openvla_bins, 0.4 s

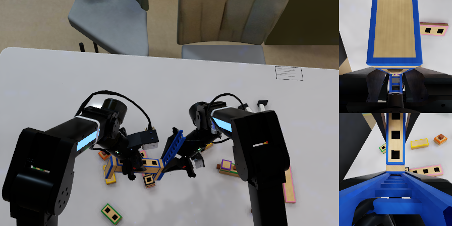R -17 154 942, -72 60 35, -25 -69 68, 31. L -79 146 912, 47 53 70, -23 -70 68, 31. Camera 1023, 1 -50 -86

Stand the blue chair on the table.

128 128 128 128 128 128 0 128 128 128 129 129 128 0
